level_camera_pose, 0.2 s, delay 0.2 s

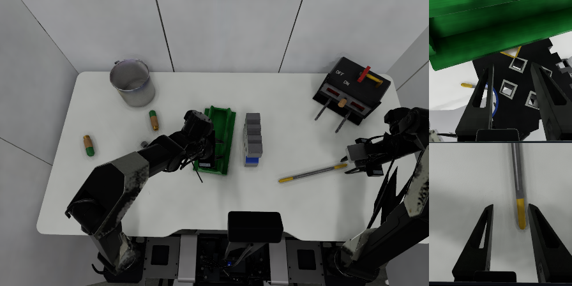R 379 752 242, -45 89 -5, -12 0 99, 36. L 6 759 300, 56 77 29, 1 -36 93, 39. Camera 824, -2 92 39, 100 2 0
R595688311455589495488500599036 L502690325556577529501464593039

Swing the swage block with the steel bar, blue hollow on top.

R596690313449585490481501598035 L503690325557577528500465594039
